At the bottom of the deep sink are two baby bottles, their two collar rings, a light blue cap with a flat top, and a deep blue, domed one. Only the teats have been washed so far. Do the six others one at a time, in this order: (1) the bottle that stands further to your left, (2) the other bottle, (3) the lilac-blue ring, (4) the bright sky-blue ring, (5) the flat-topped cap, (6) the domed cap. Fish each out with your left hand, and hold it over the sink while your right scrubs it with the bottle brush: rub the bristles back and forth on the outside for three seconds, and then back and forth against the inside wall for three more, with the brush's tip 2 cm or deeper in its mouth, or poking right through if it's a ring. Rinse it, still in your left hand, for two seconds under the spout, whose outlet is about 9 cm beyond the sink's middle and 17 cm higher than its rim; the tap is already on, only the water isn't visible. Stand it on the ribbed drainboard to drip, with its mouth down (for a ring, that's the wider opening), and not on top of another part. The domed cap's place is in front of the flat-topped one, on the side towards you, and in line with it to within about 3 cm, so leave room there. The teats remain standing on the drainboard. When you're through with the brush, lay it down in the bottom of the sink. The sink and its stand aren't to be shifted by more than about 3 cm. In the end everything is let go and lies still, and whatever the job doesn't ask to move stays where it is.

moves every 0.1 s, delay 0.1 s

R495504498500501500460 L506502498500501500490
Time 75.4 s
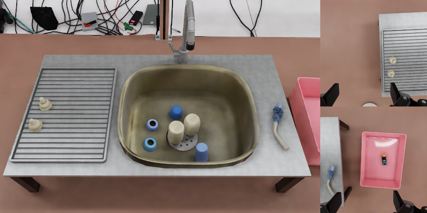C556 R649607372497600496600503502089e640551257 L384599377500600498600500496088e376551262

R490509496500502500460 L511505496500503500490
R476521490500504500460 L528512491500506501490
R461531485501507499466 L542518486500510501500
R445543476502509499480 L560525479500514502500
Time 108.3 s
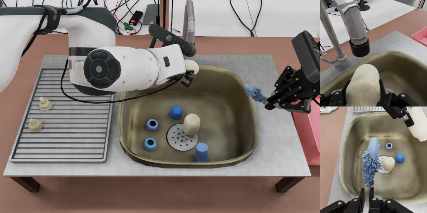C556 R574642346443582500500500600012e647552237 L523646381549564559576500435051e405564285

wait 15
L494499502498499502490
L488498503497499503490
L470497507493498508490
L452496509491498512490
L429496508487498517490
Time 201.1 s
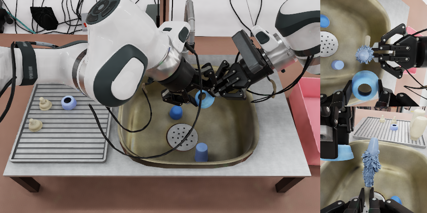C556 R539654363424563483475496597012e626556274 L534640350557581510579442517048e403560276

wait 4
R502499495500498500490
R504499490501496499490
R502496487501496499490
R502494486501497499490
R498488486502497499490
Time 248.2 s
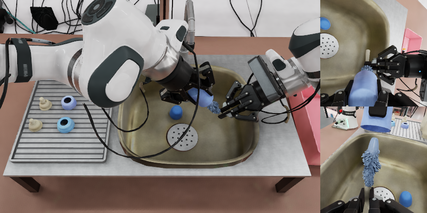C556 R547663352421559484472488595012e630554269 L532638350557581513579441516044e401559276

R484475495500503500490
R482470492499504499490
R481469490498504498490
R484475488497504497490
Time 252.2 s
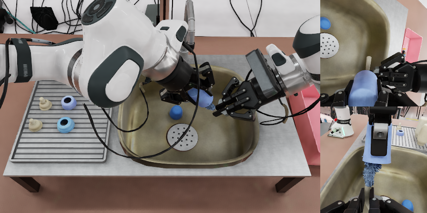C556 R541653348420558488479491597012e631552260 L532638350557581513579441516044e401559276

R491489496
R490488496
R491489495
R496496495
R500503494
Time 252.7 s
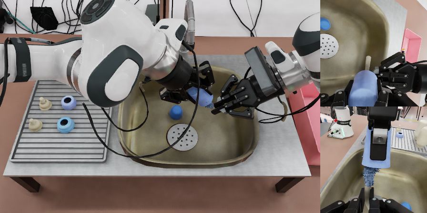C556 R540651348419558489479490597012e631552260 L532638350557581513579441516044e400559276

R504508494
R508514494
R509515494
R509515495
R505508497 L501499502
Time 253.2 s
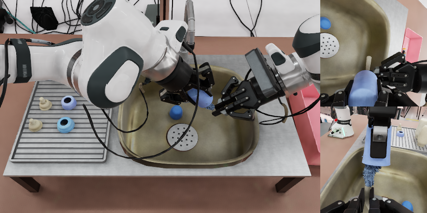C556 R541653347420558488479491597012e631552260 L532638349557581513579441517044e401559276

R500502498 L501498502
R495496498 L501498502
R492490497 L501498502
R490488497 L501498502
R490488496
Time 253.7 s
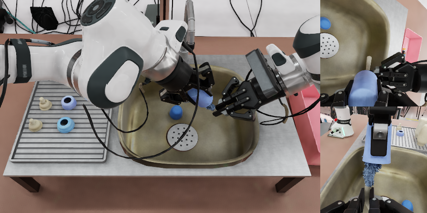C556 R541652348420558488479490597012e631552260 L532638350557581513579441517044e400559276

R494494495
R498499495
R503506495
R506511495
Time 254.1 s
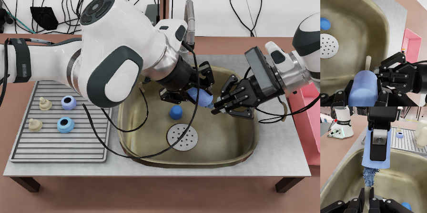C556 R540651348419558489479490597012e631552260 L532638350557581513579441517044e400559276

R508515500500498499490
R510519504501497499490
R515528510502496499490
R520537514502496499490
R520538513501497499490
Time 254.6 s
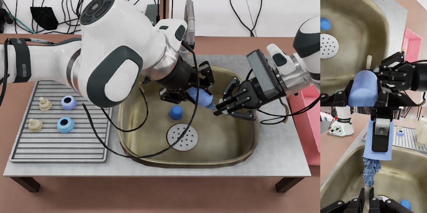C556 R543654349420559489478488597012e631552261 L532638350557581513579441517044e400559276

R518535511 L503500496
R511524509 L505500494
R505514507 L505500494
R501507506 L505500494
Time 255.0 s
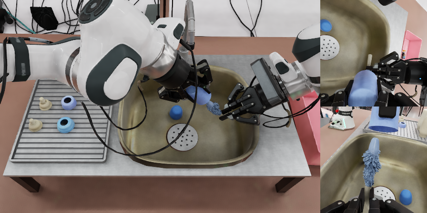C556 R548663350420559488476488596012e630553266 L531638351557581514579441517044e400559276

R500503505 L504500495
R500503505 L502501497
R500503506
R499503505
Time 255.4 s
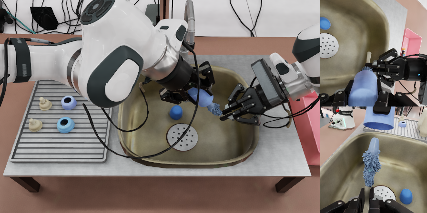C556 R548663351420559488476488596012e630553267 L532638350557581513579441516044e400559276

R498504504
R498503502
R498502500
hold
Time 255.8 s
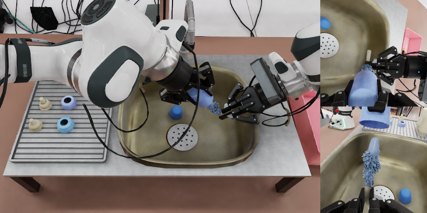C556 R548664352420559487476488596012e630554269 L532638350557581513579441517044e401559276

hold
R502499499
R502499499
R502499499
R502499499
R502499499
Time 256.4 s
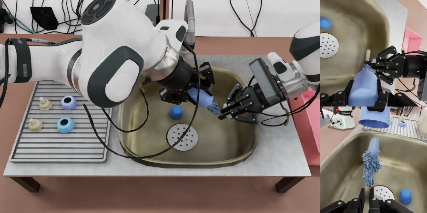C556 R548665352420559487475488596012e630554269 L532638350557581513579441516044e401559276

R501499499
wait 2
R505503499 L500500501503502502490
R509506500 L500500501505503503490
R515493496 L499501503512506507490
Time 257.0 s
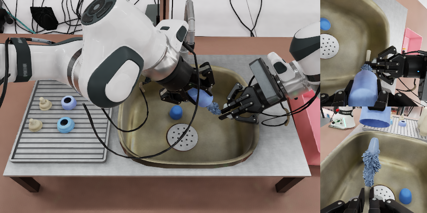C556 R548665352420559487475488596012e630554269 L532638350557581513580442514044e401559276

R521480491501500499490 L499501505518508510490
R527457484502501498490 L499504512525511513490
R531437479502503496490 L499506519530513514490
R541433477499511488490 L498511531533516514490
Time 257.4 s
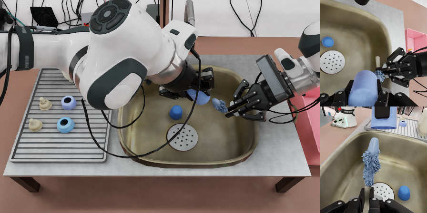C556 R553660352422561487474487596012e632553264 L531639353549584525587452492044e402559276

R549437476496518482490 L497516540533518513490
R548457479494521479490 L495522553533520512490
R544476483494522480490 L494527562533522511490
R531493488494517485490 L494527562530521509490
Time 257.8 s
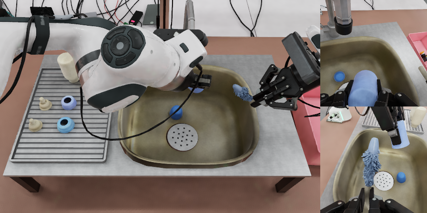C556 R568641347435576496489495599012e638551242 L528644369544576549587478456044e406562280

R521503494495513489490 L497525558526520508490
R511506498497509494490 L501517543519515506490
R505506501498506497490 L506508529514511504490
R502503501500504499490 L509500513509507502490
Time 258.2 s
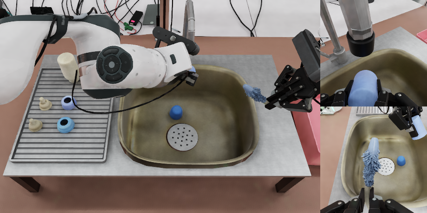C556 R573641345442581498498500600012e638552235 L525653386547567557579497438044e410568287

R501502501500503499490 L509494503505504500490
R500502501 L508493498502502499490
L505493497
L503494498
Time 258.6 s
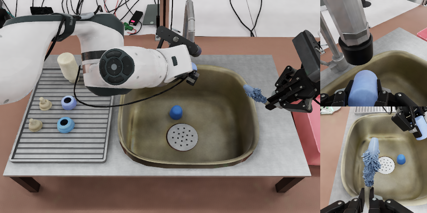C556 R574641345442581499499501600012e638552235 L526653387548566558577501436044e412570288

L503496497
L502496497
L501497498
L500498499
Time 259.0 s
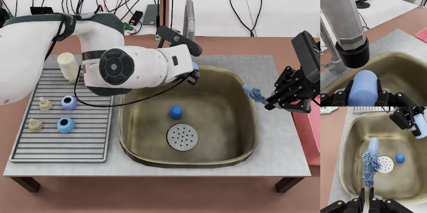C556 R574642346443582500500501600012e638552234 L527652387549565558577500436044e412570288

R500498499
hold
hold
hold
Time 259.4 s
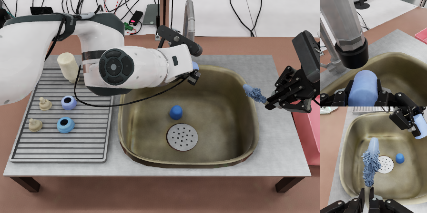C556 R574641346443582500500500600012e638552234 L527652387549565558576500435044e412570288

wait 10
L499501499
L499501499
L499501499
L499501499
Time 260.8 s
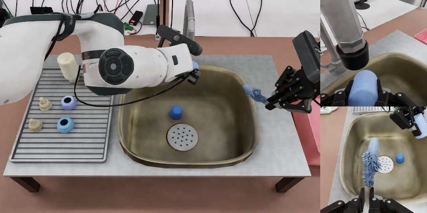C556 R574641345443582500500500600012e638552234 L527652387549565558577500436044e412569288

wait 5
L495500495498500502490
L490501491496500504490
L476503479490500509490
L463503470484499513490
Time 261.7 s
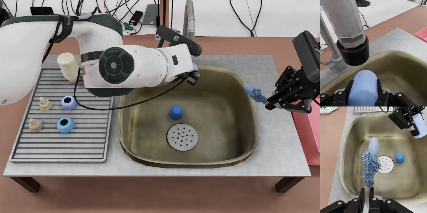C556 R574641345443582500500500600012e638552234 L526653386547568557577500436044e411568287

L443502461479500517490
L429501456476500520490
L417500460476500520490
L412500466477500520490
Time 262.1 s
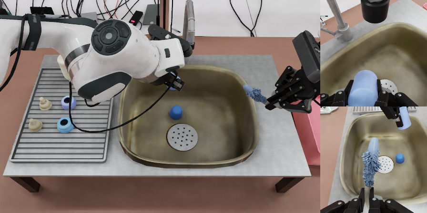C556 R574641345443582500500500600012e638552234 L507655373529589536578499438044e400561282

L411501479480501517490
L412502489482501514490
L413503498484501511490
L413503504485501510490
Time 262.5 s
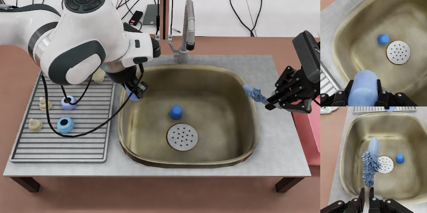C556 R574641345443582500500500600012e638552234 L482656367513598517578500437044e393556275

L420505508487501509490
L426506509488501508490
L451516508493501505490
L473524507496500502490
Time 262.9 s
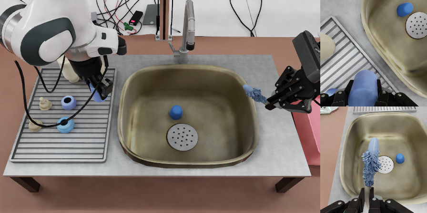C556 R574641345442582500500500600012e638552234 L457659368503600502577499436044e388555274

L491526505
L500526507
L504522511
L504519513
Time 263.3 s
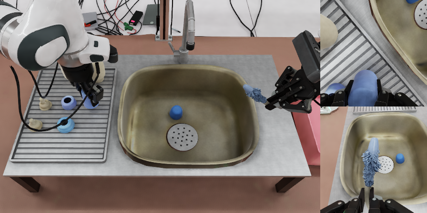C556 R574641345442582500500500600012e638552234 L451666366500600498577498436044e388555275

L504514514
L504511515
L504507515503500499490
L503504515503500499490
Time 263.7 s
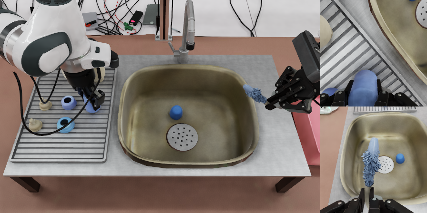C556 R574641345442582500500500600012e638552234 L452670365501600497577497436044e388556277

L503503515503500500490
L503502515503500500490
L503502515503500500490
L503502515503500500490
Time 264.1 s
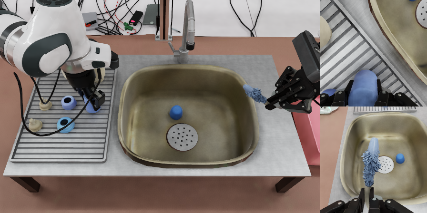C556 R574641345442582500500500600012e638552234 L452671366501600497577497436044e388556277

L502502513
L501501511
L501500508
L500499506
